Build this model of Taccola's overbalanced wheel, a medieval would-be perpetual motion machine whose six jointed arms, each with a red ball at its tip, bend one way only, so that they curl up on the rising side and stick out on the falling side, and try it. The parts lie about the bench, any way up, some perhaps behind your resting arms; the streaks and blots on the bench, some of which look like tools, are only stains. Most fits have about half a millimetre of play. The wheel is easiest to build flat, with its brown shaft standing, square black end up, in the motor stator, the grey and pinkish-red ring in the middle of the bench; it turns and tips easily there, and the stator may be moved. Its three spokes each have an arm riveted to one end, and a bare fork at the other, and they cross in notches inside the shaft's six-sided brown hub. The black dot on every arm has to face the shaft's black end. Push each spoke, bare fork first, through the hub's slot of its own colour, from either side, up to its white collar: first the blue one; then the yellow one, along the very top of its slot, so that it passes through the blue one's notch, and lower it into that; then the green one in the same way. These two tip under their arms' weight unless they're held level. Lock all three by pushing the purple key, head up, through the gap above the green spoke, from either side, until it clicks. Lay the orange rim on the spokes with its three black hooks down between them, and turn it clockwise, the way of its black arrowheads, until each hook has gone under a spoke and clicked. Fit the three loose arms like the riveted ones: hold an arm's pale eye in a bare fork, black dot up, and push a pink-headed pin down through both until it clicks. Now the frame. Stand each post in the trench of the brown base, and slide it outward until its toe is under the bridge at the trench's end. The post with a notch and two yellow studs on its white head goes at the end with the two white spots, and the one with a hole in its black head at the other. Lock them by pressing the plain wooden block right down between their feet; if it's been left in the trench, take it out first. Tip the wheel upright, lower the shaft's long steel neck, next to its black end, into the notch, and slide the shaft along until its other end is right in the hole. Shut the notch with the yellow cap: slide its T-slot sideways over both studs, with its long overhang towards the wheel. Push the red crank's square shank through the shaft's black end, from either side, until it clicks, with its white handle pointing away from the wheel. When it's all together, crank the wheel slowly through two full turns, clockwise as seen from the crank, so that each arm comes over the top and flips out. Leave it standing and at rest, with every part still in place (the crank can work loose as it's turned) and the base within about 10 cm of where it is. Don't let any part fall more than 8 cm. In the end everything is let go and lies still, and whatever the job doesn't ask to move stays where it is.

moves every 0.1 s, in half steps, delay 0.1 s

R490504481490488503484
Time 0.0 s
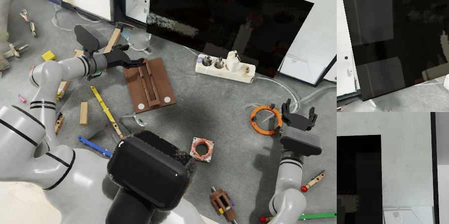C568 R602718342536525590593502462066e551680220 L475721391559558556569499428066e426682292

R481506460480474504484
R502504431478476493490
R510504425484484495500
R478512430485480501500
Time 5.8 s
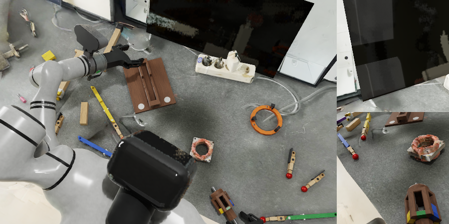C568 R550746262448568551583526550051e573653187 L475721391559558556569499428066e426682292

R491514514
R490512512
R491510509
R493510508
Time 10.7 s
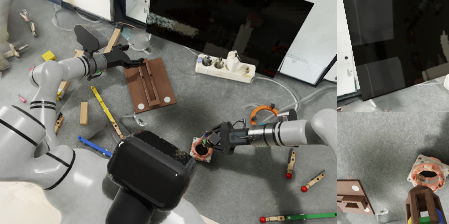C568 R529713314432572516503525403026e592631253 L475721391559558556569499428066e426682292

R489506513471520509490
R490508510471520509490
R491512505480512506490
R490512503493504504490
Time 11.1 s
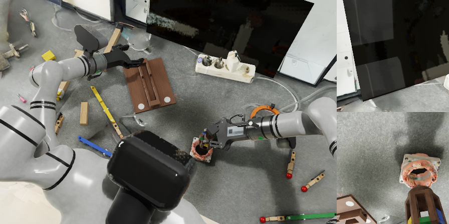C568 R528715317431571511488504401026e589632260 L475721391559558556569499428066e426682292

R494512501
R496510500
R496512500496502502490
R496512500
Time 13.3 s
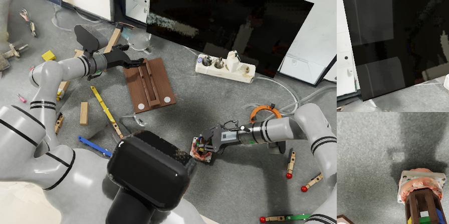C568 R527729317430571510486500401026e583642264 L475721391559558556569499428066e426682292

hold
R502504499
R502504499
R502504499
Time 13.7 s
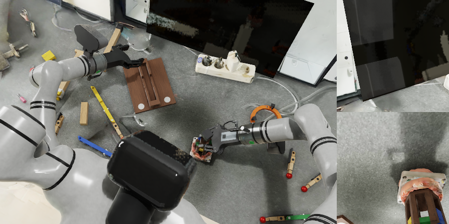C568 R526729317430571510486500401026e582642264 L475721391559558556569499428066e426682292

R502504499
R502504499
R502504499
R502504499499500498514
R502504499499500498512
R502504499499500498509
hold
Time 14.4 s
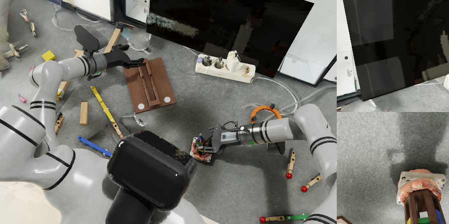C568 R526729317430571510486500401036e582643264 L475721391559558556569499428066e425682293

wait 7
L496498500501502502500e496498500
L485492501506506506500e481496503
L470482500509512513500e461490507
L454476495512518518500e440482511
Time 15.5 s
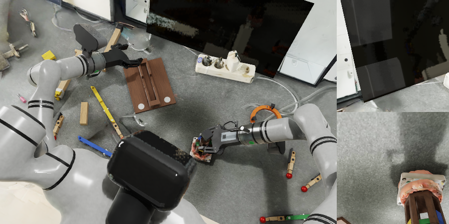C568 R527730317431571510486500401036e582642264 L473720391559559555567503425066e423681293

L443472487513526525500e426472515
L436472478514532531500e415460516
L434472465514538535500e407448513
L427478448509540538500e402434512
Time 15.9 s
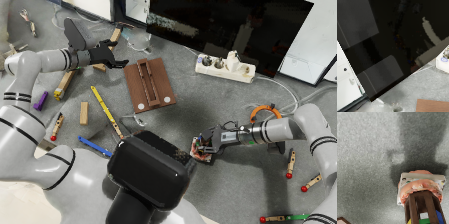C568 R527730317431571510486500401036e582642264 L463714387559564549547522415066e408674296

L423486432504544541500e403422509
L422492417500548543500e409410508
L420496405493550542500e419402505
L418498394488548541500e429396504
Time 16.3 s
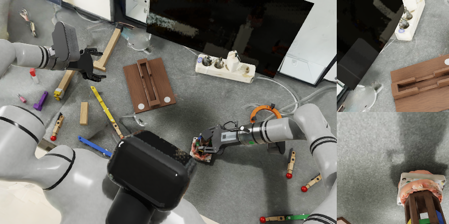C568 R527730317431571510486500401036e582642264 L449712372552579532508532406066e390658297

L415496389484546538500e442392502
L416494386480544535500e455394501
L421492390479538532500e467402502
L429488402478532527500e479414502
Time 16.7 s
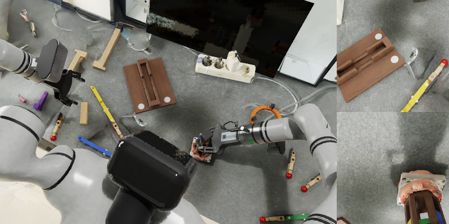C568 R527730317431571510486500401036e582642264 L433711349537593506470518406066e378638298

L440486417480526522500e488428502
L455486438485518515500e492446502
L473492462491510509500e497468499
L487496484496504505500e498486501
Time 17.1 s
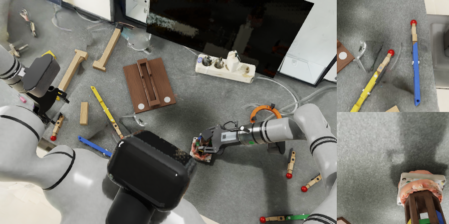C568 R527730317431571510486500401036e582642264 L423709334524597490453502411066e376625298

L497498495
hold
hold
hold
L520518487500500500468
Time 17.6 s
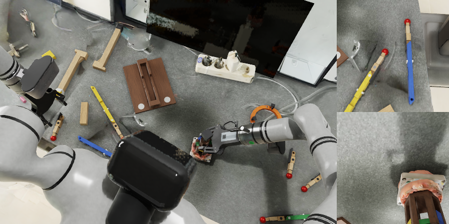C568 R527730317431571510486500401036e582642264 L422708332522597488452500412066e376624298

L541536476500500500468
L553542472501500497479
L535526486501500497495
L535530488
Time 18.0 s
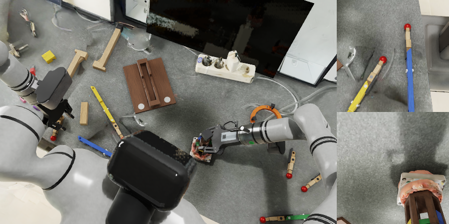C568 R527730317431571510486500401036e582642264 L428714328522597488453499412035e376628298

L543542486
L555548480
L536530490
L535532493
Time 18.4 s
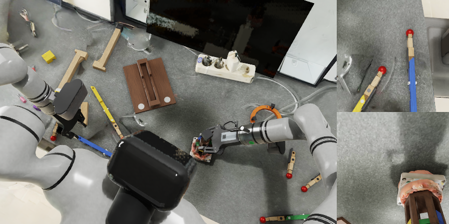C568 R527730317431571510486500401036e582642264 L436723324522597487453499412034e378636300

L540546490
L552552486
L536532495
L536530487
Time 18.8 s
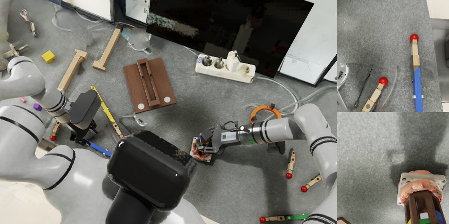C568 R527730317431571510486500401036e582642264 L443731321522597487453499412034e382645302

L542542480
L553546472
L539528484
L534528482
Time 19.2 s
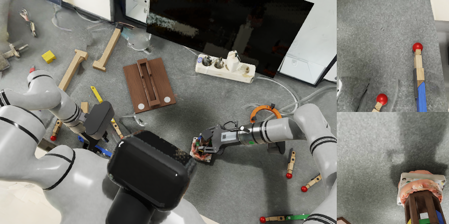C568 R527730317431571510486500401036e582642264 L451739316522597487453499412034e386653301

L532534479
L534534475
L529528482
L520518487
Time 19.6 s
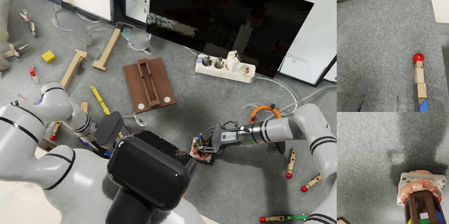C568 R527730317431571510486500401036e582642264 L456746312522597488453500412034e390659300

L514518492
L508520498
L506518499
L506516499
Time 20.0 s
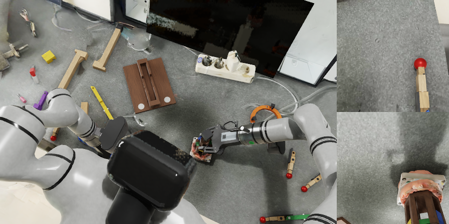C568 R527730317431571510486500401036e582642264 L459750310523597488453500412034e392662298

L506514499
L504512500
L504512500
L504512498
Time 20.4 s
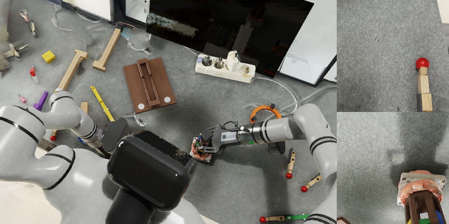C568 R527730317431571510486500401036e582642264 L459752310523597488453500412034e393663298

L504506498500500500466
L503502501500500500466
L503502501500500500480
L502502499500500500486
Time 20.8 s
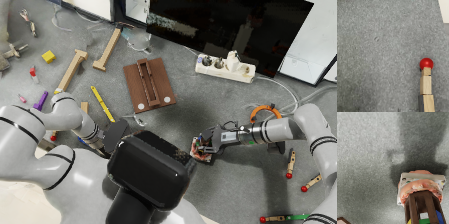C568 R527730317431571510486500401036e582642264 L460753310523597488453500412015e394664297

L500500500500500500486
L500500500500500500486
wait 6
R519478497 L502478499501502497490
R540456494 L503454501500504496490
R548450497514494504493 L505452502499516489490
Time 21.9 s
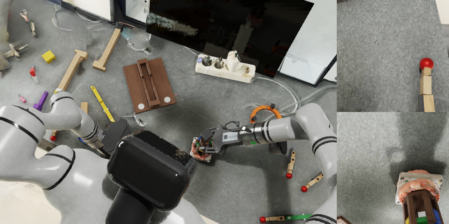C568 R529727316430571509486499401036e583641263 L460750310524596488452501412015e393663298

R541452496527488508493 L508464502500528482490
R533458489529488512500 L518464504498530476490
R529458487531488511500 L523460506498528476490
R522460486531490511500 L535456506498526476490
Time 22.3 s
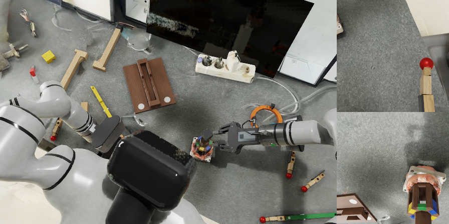C568 R536718315425565516495518402030e588639256 L464742310534592481436508424015e389657302

R518460486532490510500 L541454505499526473490
R509460484532490510500 L548452509500526470490
R507460483532492510500 L549450508500524470490
R504462482532494510500 L554450507500522470490
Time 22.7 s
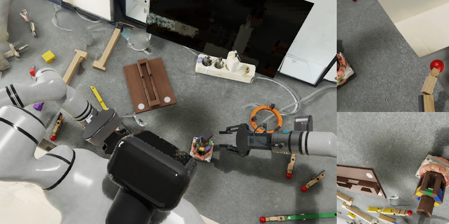C568 R539709313420555524501542409030e592640248 L472732310548583472425523438015e389654307

R502464483532494508500 L556450507500520470490
R502478487519496506500 L537468505501512481490
R499480489519498506500 L538468503501512481490
R496472488528496505500 L549458503502518474490
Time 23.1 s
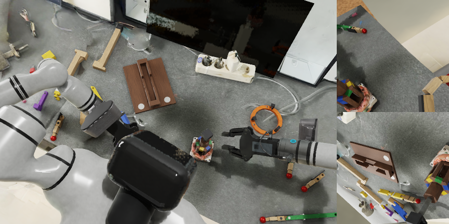C568 R539703310416545530503559419030e594642240 L482724312558574466422537449015e391655310

R498480488521498505500 L542466502500512479490
R498480488521498505500 L541466501500510479490
R492474486528498505500 L549458503504514473490
R494480489521498505500 L543466504502510478490
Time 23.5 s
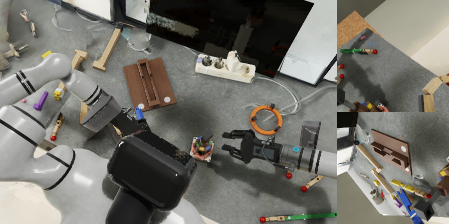C568 R538698308414537536503573432030e594645234 L490717312565565461425551458015e395658313

R494484489521500505500 L542466502501512477490
R492476489530500505500 L552458504505514470490
R492484489520500503500 L542466502502508478490
R493484490522500502500 L541466501504510478490
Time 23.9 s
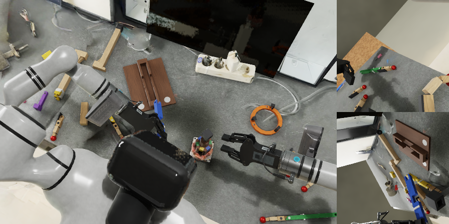C568 R536695306413528541502584446030e592648228 L500709313572554457432564465015e400661315

R490478490533500503500 L552458504506512469490
R493486490521500505500 L540466503502508478490
R491488491521500505500 L539468502504508478490
R492482493532502501500 L550460505509510466490
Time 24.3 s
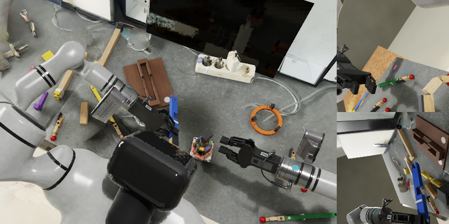C568 R535691304412519544501593462030e590652223 L508703314577543453441576473015e406665317

R490486490535504502500 L558454503509510461490
R491488491533504503500 L553458501507510467490
R494492494520502503500 L533472498505506479490
R498494496519504501500 L527476499505504479490
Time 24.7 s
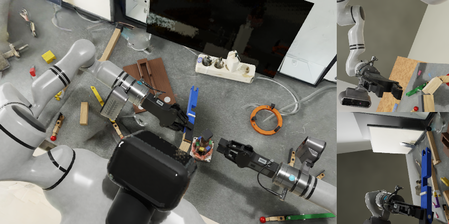C568 R533689303413508549500599485030e587657220 L518695315582527450459590482015e414669318

R499496498522504499500 L526476502507504476490
R498498496519504501500 L528476501507504478490
R499498498512502501500 L518484500502504487490
L513488500504502486490
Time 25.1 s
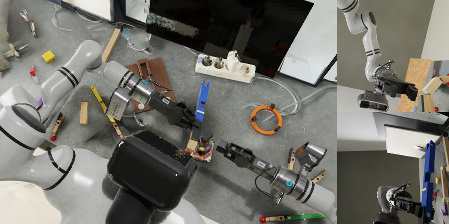C568 R533688303414501552500600498030e584660219 L522692315584518449472595488015e419671318

L514486501507502483490
L513488500505502484490
L513486500505502484490
L511490499503502489490
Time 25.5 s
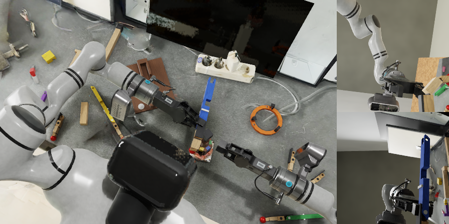C568 R533688302415500552500600499030e584661219 L525690316585511448483598493015e422672318

L512488501508502480490
L512488501514502467490
L508492498508502480490
L505492497
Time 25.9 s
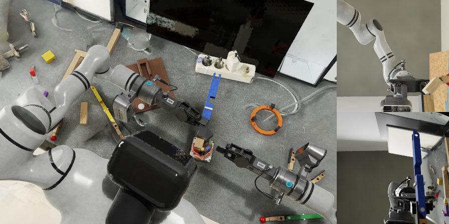C568 R533688302415500552500600499030e584661219 L527688316585502448498600500015e426673318

L501494502
hold
hold
R495500530
R491500559501502502500
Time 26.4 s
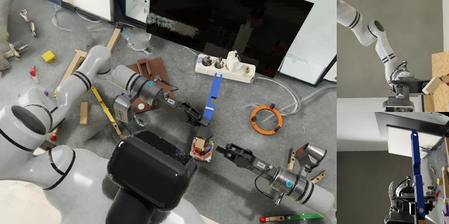C568 R533688303415501552500600499030e583661220 L527688316585501447499600500015e427673318

R487498557
R487498552
R490498553
R488498550503500501500
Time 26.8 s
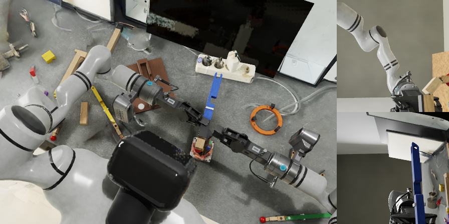C568 R531689314415500553500600500030e582663228 L527688316585501447499600500015e427673318

R492498532
R487496523
R484496520
R484498520
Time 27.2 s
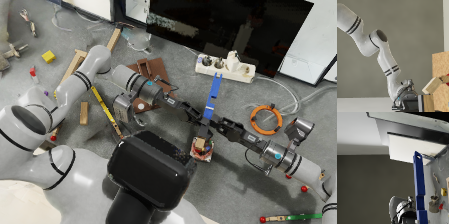C568 R529689320415499553499600501030e581663234 L527687316585501447499600500015e427673318

R487498514
R490498510
R489500508
R486500508
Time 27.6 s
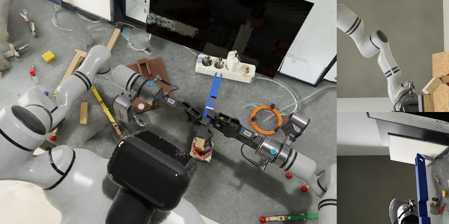C568 R527688323415499553499600501030e580664236 L527687316585501447499600500015e427673318

R484498508
R486498508
R490498503501500502470
R496500500501500502470
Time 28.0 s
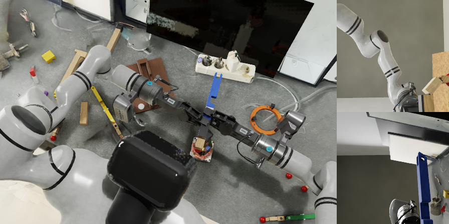C568 R525688324415499553499600501024e580664237 L527687316585501447499600500015e427673318

R498500501500500500483
R500500500500500500489
R500500500500500500489
R500500500499500498489
hold
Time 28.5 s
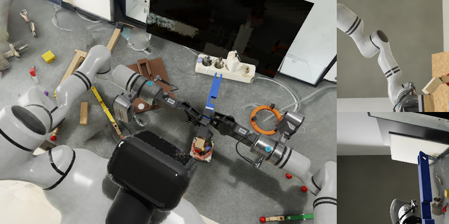C568 R524688324415498553499600501012e579665237 L527688316585501447499600500016e427673318

hold
hold
hold
L502500499500500500518
L502500499500500500518
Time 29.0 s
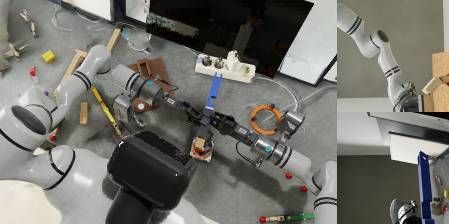C568 R524688325415498553499600501012e580664236 L527687316585501447499600500016e427673318

L500500500500500500515
hold
L482502509
L465502519
